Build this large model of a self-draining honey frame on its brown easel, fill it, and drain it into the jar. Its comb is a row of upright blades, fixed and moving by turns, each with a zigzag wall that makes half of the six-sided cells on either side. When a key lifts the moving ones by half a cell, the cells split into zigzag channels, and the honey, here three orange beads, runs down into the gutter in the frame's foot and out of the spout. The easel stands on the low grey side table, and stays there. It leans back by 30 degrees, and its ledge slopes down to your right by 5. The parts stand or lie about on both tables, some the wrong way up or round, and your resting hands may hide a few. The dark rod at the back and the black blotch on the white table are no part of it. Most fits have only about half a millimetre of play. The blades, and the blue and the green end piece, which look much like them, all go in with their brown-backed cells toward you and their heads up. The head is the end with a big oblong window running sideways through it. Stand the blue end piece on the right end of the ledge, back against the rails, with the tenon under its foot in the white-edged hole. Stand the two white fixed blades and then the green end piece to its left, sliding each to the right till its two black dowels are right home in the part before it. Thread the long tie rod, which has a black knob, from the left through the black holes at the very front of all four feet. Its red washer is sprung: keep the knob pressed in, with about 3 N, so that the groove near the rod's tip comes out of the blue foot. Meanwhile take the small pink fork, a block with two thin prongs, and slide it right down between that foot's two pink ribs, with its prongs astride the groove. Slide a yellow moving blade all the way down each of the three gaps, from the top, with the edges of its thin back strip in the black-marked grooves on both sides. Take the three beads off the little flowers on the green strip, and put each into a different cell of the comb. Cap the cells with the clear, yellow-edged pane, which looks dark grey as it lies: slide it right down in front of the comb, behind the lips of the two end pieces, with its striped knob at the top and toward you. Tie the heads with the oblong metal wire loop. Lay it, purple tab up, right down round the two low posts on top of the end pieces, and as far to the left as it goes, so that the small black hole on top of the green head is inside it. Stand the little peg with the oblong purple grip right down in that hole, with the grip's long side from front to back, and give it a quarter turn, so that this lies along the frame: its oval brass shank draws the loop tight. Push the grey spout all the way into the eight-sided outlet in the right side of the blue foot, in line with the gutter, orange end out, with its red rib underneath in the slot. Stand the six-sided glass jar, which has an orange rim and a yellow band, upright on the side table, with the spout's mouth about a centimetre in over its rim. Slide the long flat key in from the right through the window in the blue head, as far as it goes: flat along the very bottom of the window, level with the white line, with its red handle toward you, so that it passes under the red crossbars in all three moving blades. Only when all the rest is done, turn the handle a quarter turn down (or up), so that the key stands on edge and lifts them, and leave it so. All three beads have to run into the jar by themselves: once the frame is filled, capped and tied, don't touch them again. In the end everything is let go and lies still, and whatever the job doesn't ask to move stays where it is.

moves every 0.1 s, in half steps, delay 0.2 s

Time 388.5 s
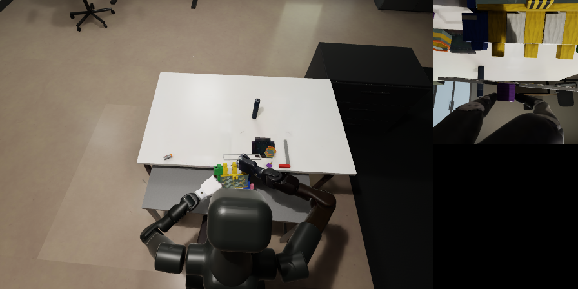C558 R541771393494556582400499494022e621749328 L512810367540584536568446550000e431798300

R478510495
R480498499
R484506495
R488510495500498498490e491484511
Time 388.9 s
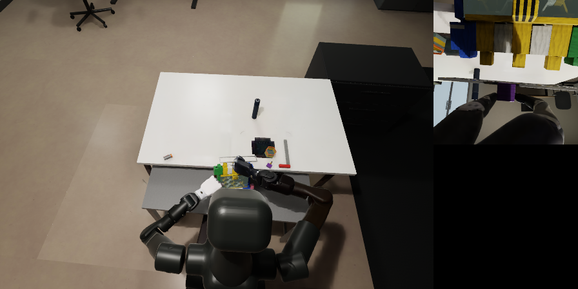C558 R537776391494558581400500493022e618747330 L512810367540584536568446550000e431798300

R488510495e491478513
R488500501
R488494503500500500490
R492500501
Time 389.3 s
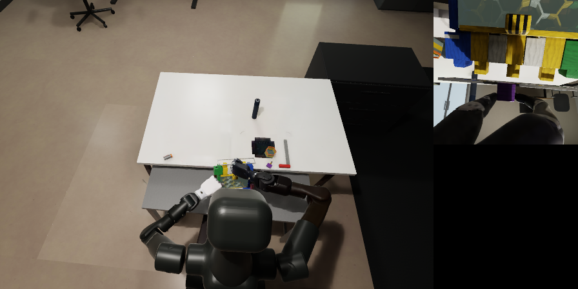C558 R534778390494558582400502491022e616746332 L512810367540584536568446550000e431798300

hold
hold
hold
hold
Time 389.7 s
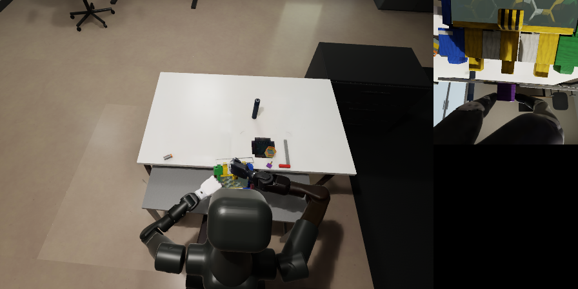C558 R533778390493558581400501491022e616745333 L512810367540584536568446550000e431798300

hold
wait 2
L500502504
L501504508
L501506510
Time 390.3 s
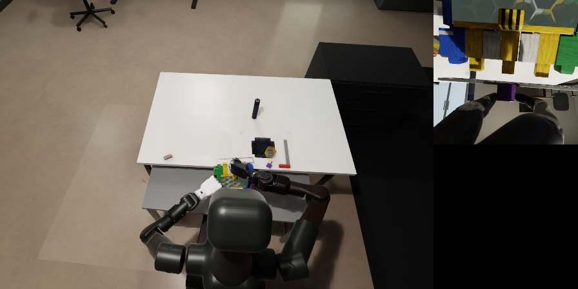C558 R533778390494558581400502492022e615745333 L513810367540584536568446550000e431798300

L501506510
L501508508
L501508508
L502506504
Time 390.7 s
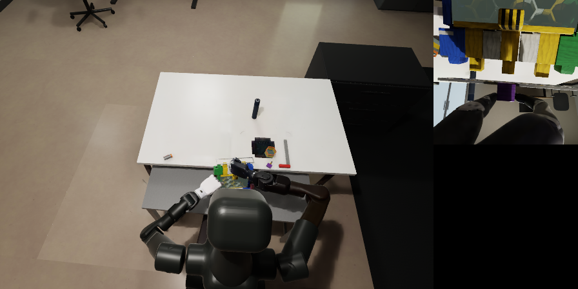C558 R533778390494558581400502492022e615745333 L512811369540584536568446550000e431798301

L502504502
hold
hold
hold
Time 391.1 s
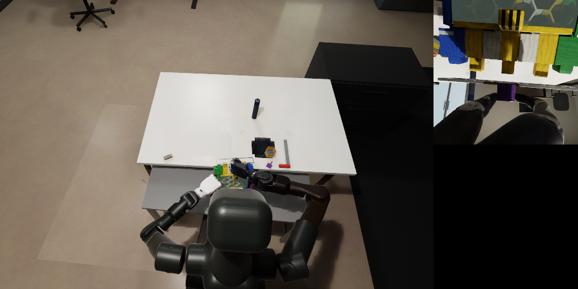C558 R533778390494558581400502492022e615745333 L512811370540584536568446550000e431798301

hold
L500500500
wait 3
R500504500
R500508500500498502490
R500510498
R500512498498498504490
R500514494
R501514492
R501514490
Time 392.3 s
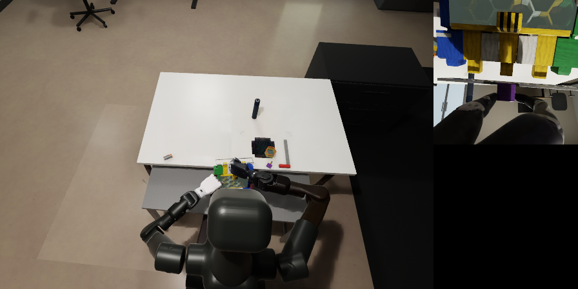C558 R533779390492559581400500490022e616746332 L512811370540584536568446550000e431798302

R499514490
R499514492
R499514492
R498512498
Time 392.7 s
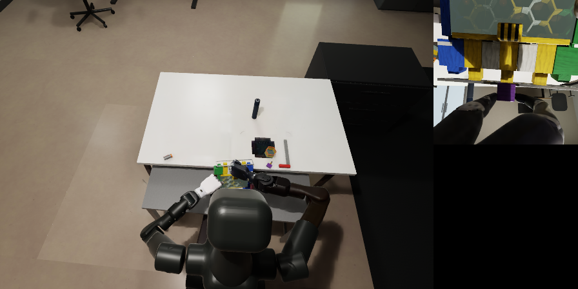C558 R533782389492559580400500490022e616748332 L512811370540584536568446550000e431798302

R498512504
R499504508490500499490
R501498508480498497490
R505498510478498494490
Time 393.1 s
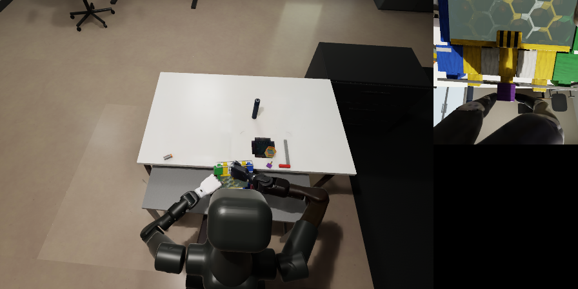C558 R533784388491561578400498490022e615748332 L512811370540584536568446550000e431798302

R505492512478498495490e489444519
R501496508480498497490e487446519
R496496506484498495490
R496494504494498496490
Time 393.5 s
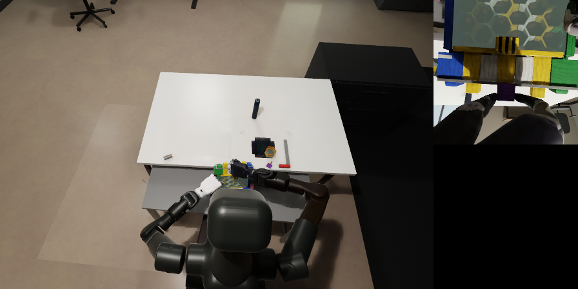C558 R532785389491575566401499488022e614742334 L512811370540584536568446550000e431798302

R498498504
R500500502
hold
hold
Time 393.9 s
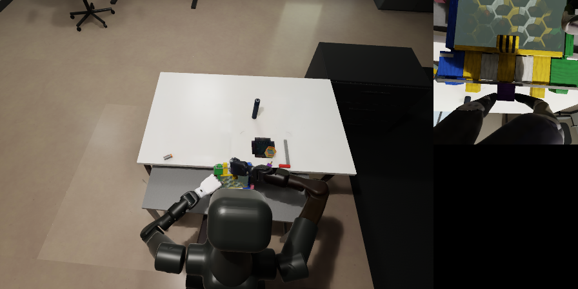C558 R532785389492578563401500488022e612738336 L512811370540584536568446550000e431798302

hold
R496500500
R494500498
R492500497
R492502497e492484507
R492502497e492484507
R500500500
R500500500
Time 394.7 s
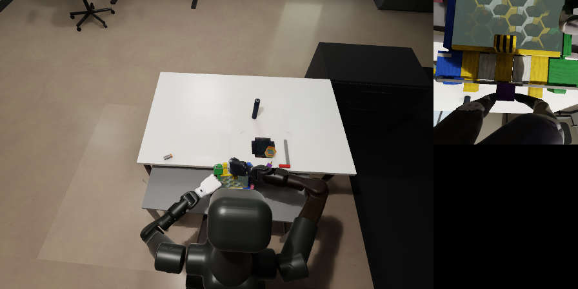C558 R531784389493577563401501488022e612737337 L512811370540584536568446550000e431798302

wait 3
R500502500500500500516
R500500500500500500516
R500500500500500500511
hold
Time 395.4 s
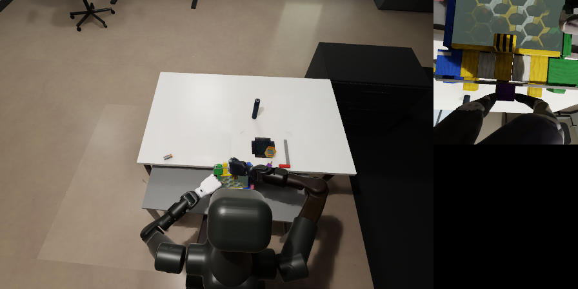C558 R531785389493577563401501488026e611736337 L512811370540584536568446550000e431798302

hold
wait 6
R503488492 L493490488
R507474483500502500500 L485478479500498500500
R518462477 L480472475489496493500
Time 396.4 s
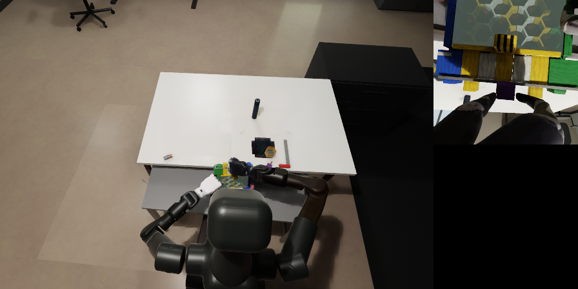C558 R531785388493577563401501487027e612735336 L512811369540584536568446549000e430798301

R529454478504502502500 L480474473481496487500
R556464492508504503518 L481478481479496485540
R576478501510504505518e561474458 L481480489477494486540
R581488507510506505510e559478456 L484484495479494489540
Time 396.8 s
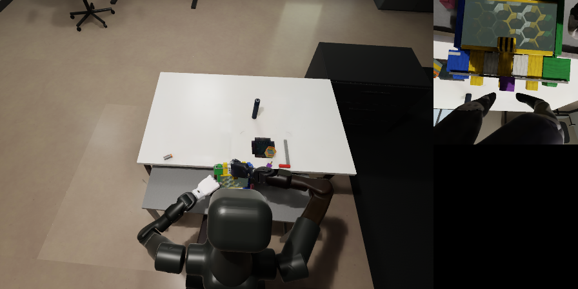C558 R534778383491576564401499487035e617732333 L510805364547584528563446556014e428797299

R587492510512508503500 L486482497483496489523
R587492512514508505500 L488484497481496487511
R593502510513510507500 L486484497479496487500
R569506507506510504500 L490490499487498493500
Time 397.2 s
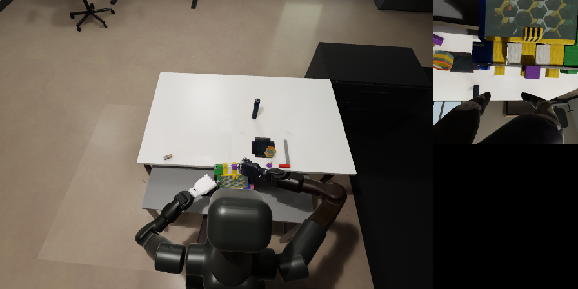C558 R547775385488569571401495488042e626730326 L507801363554583517556450566051e426796298

R569512509506512504500 L488490501489496493500
R573512511512512505500 L490486499483496489500
R587520512512516505500 L488484501481496489500
R569520507506512502500 L490488503487498493500
